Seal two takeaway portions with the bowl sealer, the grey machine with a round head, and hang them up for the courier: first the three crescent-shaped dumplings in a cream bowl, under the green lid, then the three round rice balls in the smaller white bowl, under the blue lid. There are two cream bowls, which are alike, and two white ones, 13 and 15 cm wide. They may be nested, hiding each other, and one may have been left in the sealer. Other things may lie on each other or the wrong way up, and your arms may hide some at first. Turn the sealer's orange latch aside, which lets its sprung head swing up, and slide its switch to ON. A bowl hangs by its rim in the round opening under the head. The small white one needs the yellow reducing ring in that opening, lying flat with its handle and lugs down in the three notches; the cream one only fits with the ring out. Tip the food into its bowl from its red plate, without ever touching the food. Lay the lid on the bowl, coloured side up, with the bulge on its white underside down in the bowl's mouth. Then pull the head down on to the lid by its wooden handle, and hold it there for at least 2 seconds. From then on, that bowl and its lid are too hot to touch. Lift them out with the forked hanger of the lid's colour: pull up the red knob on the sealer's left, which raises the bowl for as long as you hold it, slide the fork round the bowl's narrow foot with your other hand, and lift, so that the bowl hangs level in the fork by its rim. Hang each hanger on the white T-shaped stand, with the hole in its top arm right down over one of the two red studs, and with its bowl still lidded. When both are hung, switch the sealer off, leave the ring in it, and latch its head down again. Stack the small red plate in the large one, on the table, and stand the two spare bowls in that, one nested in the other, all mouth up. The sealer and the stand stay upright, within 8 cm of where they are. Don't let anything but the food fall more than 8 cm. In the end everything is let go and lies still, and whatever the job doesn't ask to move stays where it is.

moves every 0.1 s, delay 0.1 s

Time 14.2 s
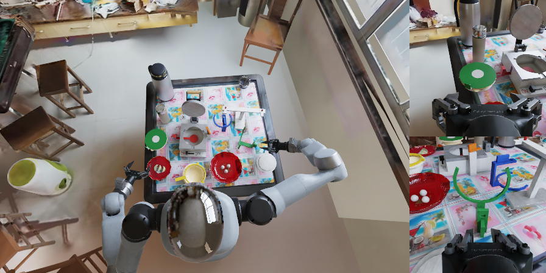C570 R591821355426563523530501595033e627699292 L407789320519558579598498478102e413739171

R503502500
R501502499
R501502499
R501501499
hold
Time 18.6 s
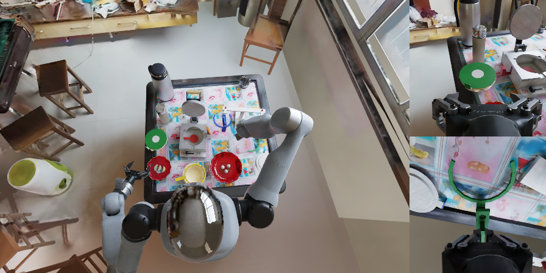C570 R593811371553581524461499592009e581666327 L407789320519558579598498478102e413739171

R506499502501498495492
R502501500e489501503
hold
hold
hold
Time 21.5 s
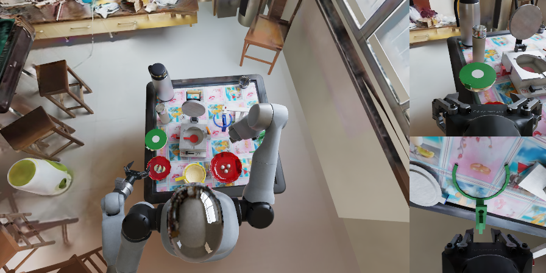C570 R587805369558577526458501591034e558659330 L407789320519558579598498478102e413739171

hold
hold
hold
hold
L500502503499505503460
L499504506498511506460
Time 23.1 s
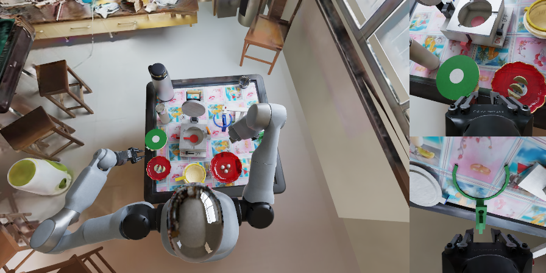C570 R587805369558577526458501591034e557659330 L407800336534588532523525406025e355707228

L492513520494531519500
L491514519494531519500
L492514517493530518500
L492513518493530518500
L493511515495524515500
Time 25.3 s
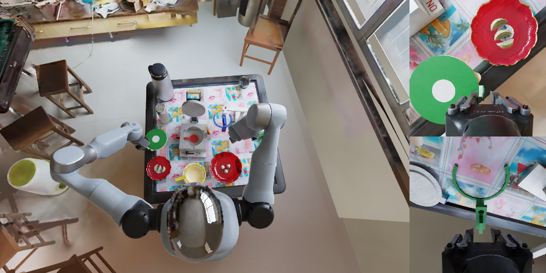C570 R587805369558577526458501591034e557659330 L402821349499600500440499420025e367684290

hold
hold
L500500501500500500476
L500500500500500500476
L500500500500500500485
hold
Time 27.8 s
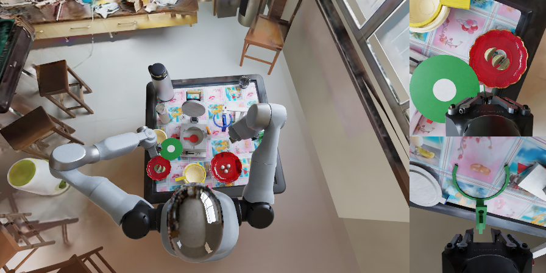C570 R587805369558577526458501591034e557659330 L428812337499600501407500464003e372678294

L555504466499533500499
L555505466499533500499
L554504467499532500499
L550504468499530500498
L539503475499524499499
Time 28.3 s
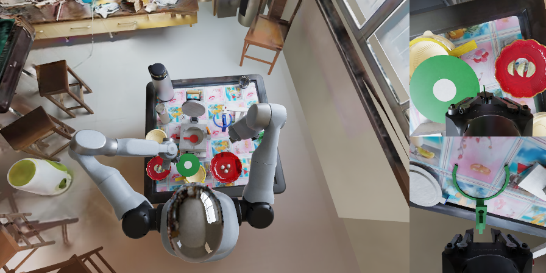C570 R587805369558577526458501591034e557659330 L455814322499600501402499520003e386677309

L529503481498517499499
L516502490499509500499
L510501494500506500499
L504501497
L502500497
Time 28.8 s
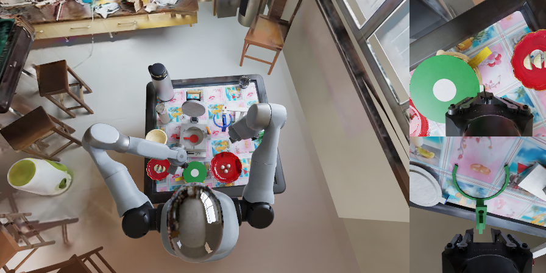C570 R587805369558577526458501591034e557659330 L465815316500600500409500542003e396678316

hold
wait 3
L501507500
L501514500
L501515501
L500512501
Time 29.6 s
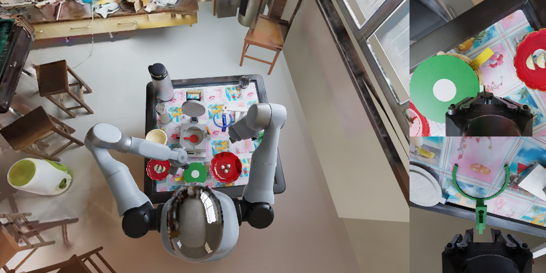C570 R587805369558577526458501591034e557659330 L466818315500600500410500543003e397680317

L500506502
L500503501
hold
hold
L500501501500499500518
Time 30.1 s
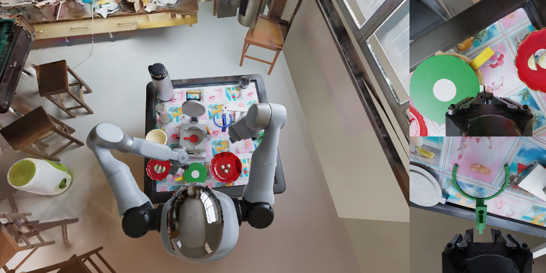C570 R587805369558577526458501591034e557659330 L466820315500600500410500543003e398682318

L500500501500499500518
L500500500500500500515
L500500501500500500505
L500490501
L500481500
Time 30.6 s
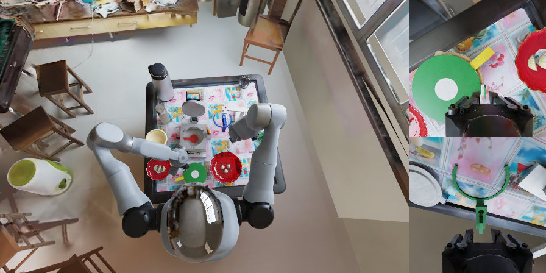C570 R587805369558577526458501591034e557659330 L466819315500600500409500542019e398681318

L500477502
L500479500
L500485500
L500491500
L499496500
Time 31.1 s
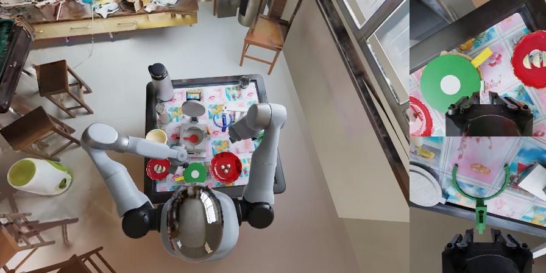C570 R587805369558577526458501591034e557659330 L466811315500600500409500542019e396675315

L500498500
hold
hold
L491500512503498501511
L483502524507495502511
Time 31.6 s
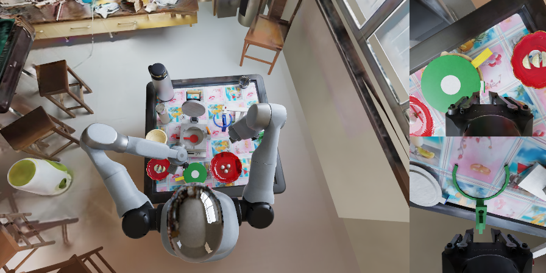C570 R587805369558577526458501591034e557659330 L466810316500600500409499542020e395675315

L472504540511492503508
L465505548513490503500
L461505554514489504500
L461505553514489504500
L461505553515489504500
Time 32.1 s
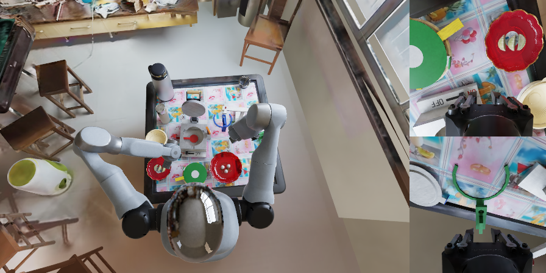C570 R587805369558577526458501591034e557659330 L451812337493598521405487527029e389676311

L460507551514489504500
L468506541511491503500
L474504533508493503500
L484503519505496502500
L490502511503498501500
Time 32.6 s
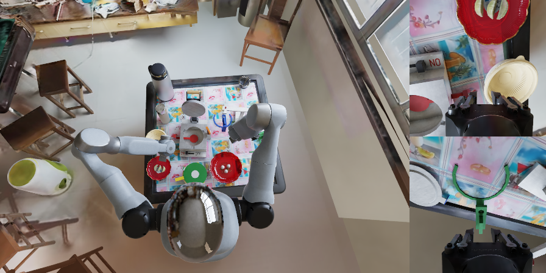C570 R587805369558577526458501591034e557659330 L436814358484591538403479510029e387679310

L496501504
L497501502
hold
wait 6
L497509504502500500500
L495519508503499500500
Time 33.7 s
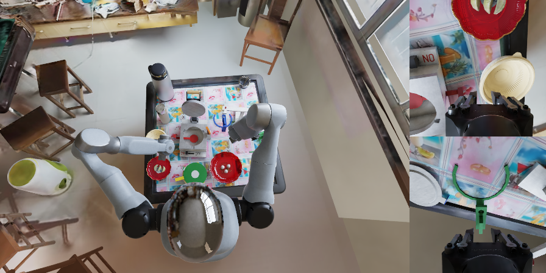C570 R587805369558577526458501591034e557659330 L434814361483590540403478508029e387680311

L493524508
L495521510502500500500
L496514509
L498511504
L500504504
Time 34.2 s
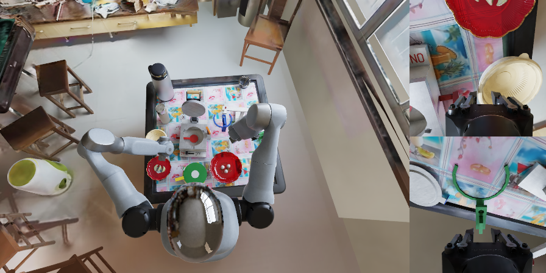C570 R587805369558577526458501591034e557659330 L431824364483589543403478507029e388686313

L501501502
hold
hold
L501500500500500500471
L501500500500500500471
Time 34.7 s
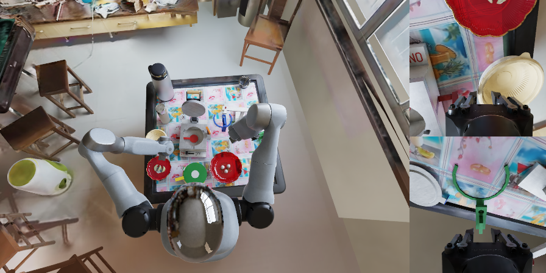C570 R587805369558577526458501591034e557659330 L431825365483589543403478507025e389687313

L501500500500500500480
L501500500500500500491
L501500500500500500491
L500500500500500500491
L500489500
L500479500
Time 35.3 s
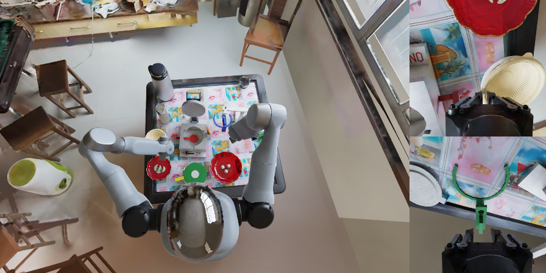C570 R587805369558577526458501591034e557659330 L431824365482589543403478507010e389686313

L500474501
L501476500
L500484499
L500490499
L499496498
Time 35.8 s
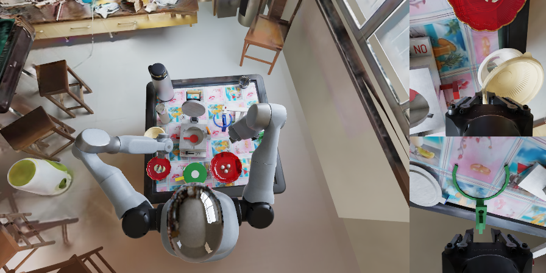C570 R587805369558577526458501591034e557659330 L432815366483589543403478507010e386680310

L499498499
hold
hold
L514492498499508501491
L528486495498515501491
L549480493497525500491
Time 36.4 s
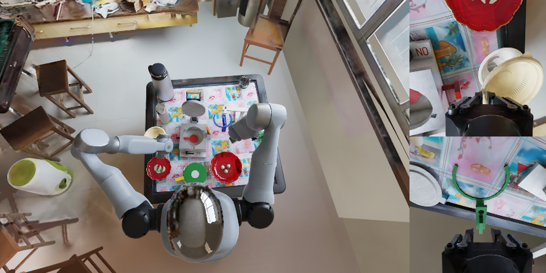C570 R587805369558577526458501591034e557659330 L434813365485589543404477513010e387678310

L559478490497531500491
L566482490499535500491
L567488489499536500492
L567494487499535500491
L566495490500534500491
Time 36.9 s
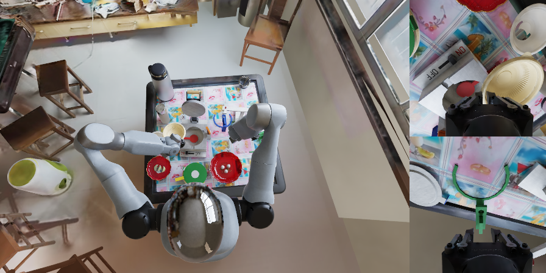C570 R587805369558577526458501591034e557659330 L466805359510590542427478565010e396670313

L552505492500528500492
L538513497501521500491
L521514498500512500492
L512509498499506500492
L504503502
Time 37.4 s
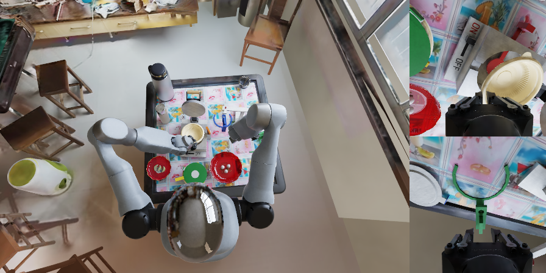C570 R587805369558577526458501591034e557659330 L487808355525590535458478588010e406670319

L502502501
hold
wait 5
L500513501503500501492
L499526503506500501492
L498531499504500501492
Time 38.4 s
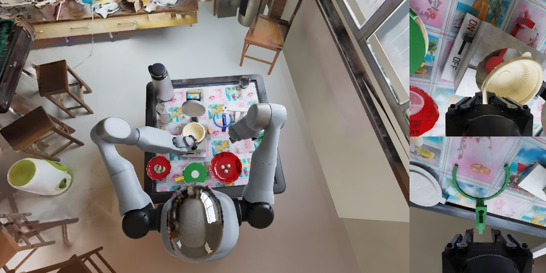C570 R587805369558577526458501591034e557659330 L488811357525589537459475588010e408672321

L498526500
L500517502e498520504
L499512502e494517502
L499505502
L499501502
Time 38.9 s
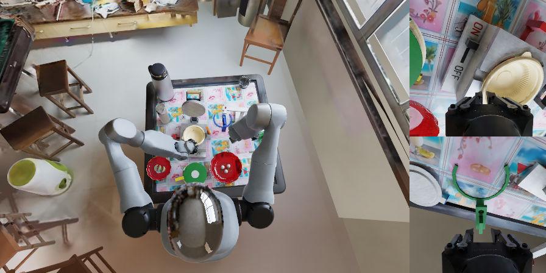C570 R587805369558577526458501591034e557659330 L488821356525589539460473587010e410682324

L499501502
L499501502
L499501502
L499501502
L499501502
L498501502
L498501502500499500514
L499501502500499500514
L499501502500500500511
L500500500500500500505
hold
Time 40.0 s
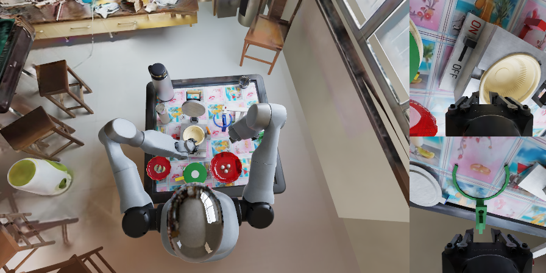C570 R587805369558577526458501591034e557659330 L488820357525588540459472587020e409682324

hold
hold
hold
L497492495
L495483490
L494477488
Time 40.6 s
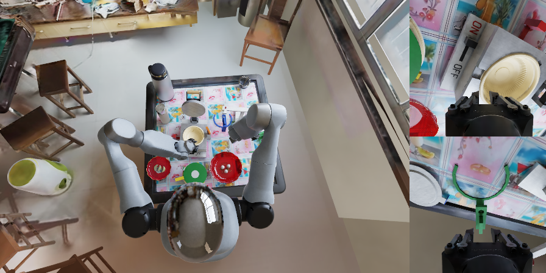C570 R587805369558577526458501591034e557659330 L488819356525588540459472587021e409681323

L495477486
L497483490
L498490493
L499495497
L499497499
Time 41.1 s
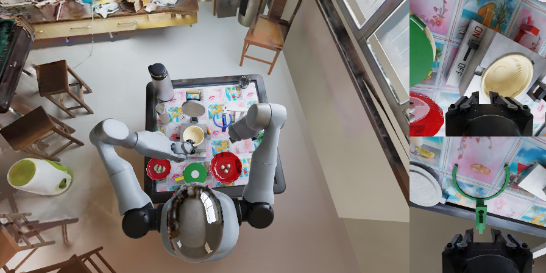C570 R587805369558577526458501591034e557659330 L486811352525588540459472587022e405675320

hold
hold
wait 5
L487502497498499497500
L475505493496497494500
L455509488493494491500
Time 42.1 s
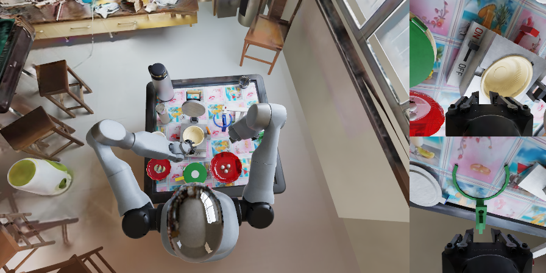C570 R587805369558577526458501591034e557659330 L483811351527588539458475587022e400674317

L447510484491494488500
L439511485490492487500
L439511486491492487500
L438511488491492487500
L437512488491491487500
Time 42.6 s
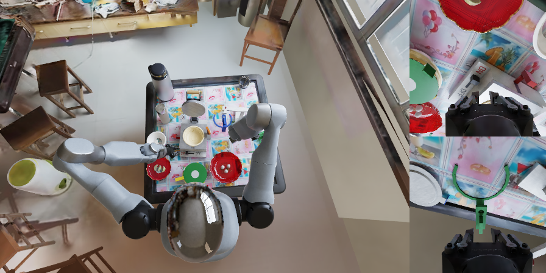C570 R587805369558577526458501591034e557659330 L457815343544585528445500584022e374676296

L436512491492491488500
L436513490492492488500
L436514491492492488500
L434517491491492489500
L434520490491492490500
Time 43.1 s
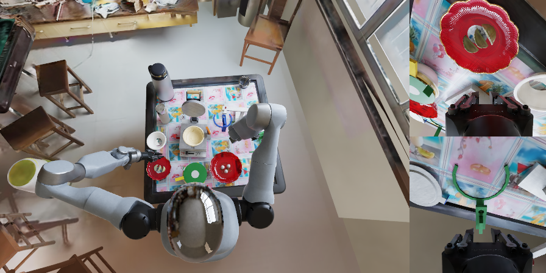C570 R587805369558577526458501591034e557659330 L429820335561576522439528574022e360683276

L434522489492493490500
L446519491494494492500
L456516495496495495500
L475509498498498497500
L483506498499499499500
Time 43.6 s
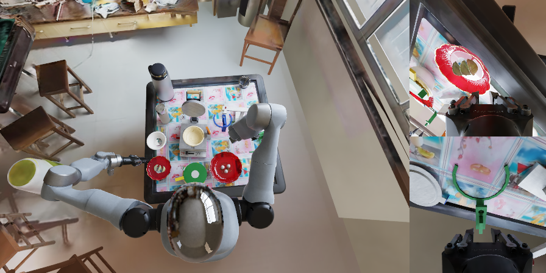C570 R587805369558577526458501591034e557659330 L406827330571568520438547563022e358693274

L494502500
L497502500
hold
hold
hold
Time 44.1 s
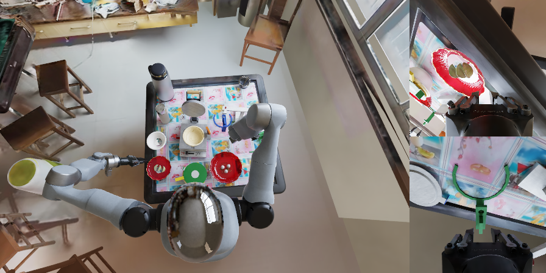C570 R587805369558577526458501591034e557659330 L403828330571567520438547562022e359695276

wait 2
L506507501
L512515503
L514517504
L512516504
L509511503
L506508501e507502514
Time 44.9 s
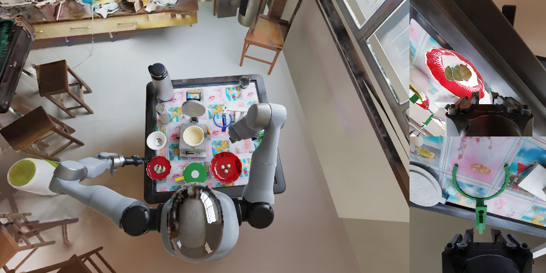C570 R587805369558577526458501591034e557659330 L409834332571567520438547562022e361699281

L503504501e505499510
L500503498
L498501499
L498501499
L498501499
hold
L499500499500500501478
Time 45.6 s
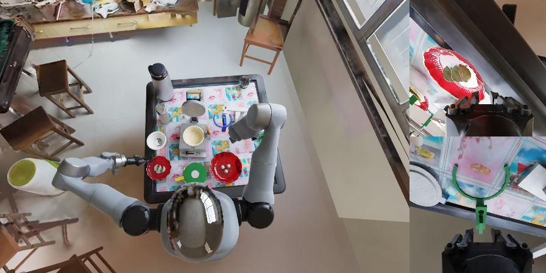C570 R587805369558577526458501591034e557659330 L410836332571567520438547562022e363699284

L500500500500500500478
L502499500500500500486
hold
hold
hold
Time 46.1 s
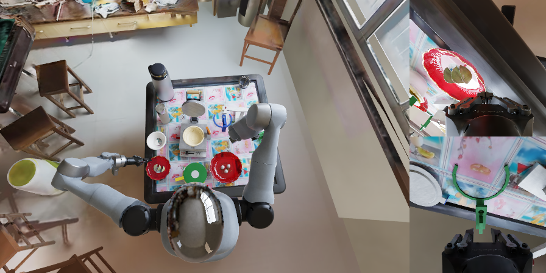C570 R587805369558577526458501591034e557659330 L410836332571568520438547563002e362698284

L501488500501500501499
L500477500502500502499
L508467502502497502499
L516465502500494502499
L533467503495489499499
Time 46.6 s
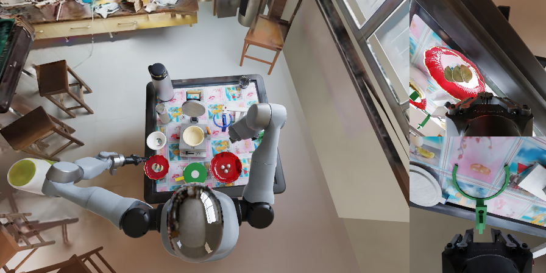C570 R587805369558577526458501591034e557659330 L409827333566571524433542561002e359691277

L543471504491484497499
L550473504489482496499
L550475503488482496499
L552478502488482496499
L552480503488481496499
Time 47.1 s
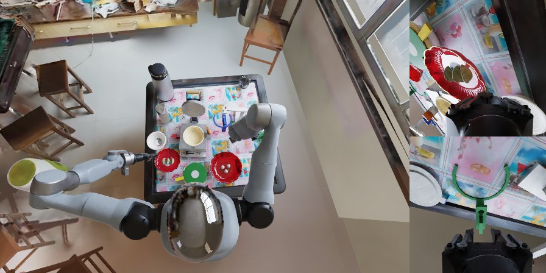C570 R587805369558577526458501591034e557659330 L427816337559575531419552528002e358682268

L553483503488480496499
L553486504488480496499
L553489502487480496499
L553489503487479497499
L553489504487479497499
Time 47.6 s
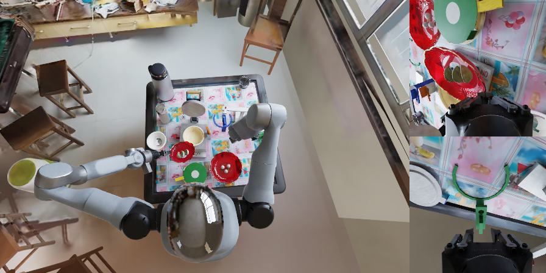C570 R587805369558577526458501591034e557659330 L449810341549580536420557481002e361681277

L553490503487480497499
L551491505487480497499
L550490506488479497499
L542491506490483498499
L536493504492487498499
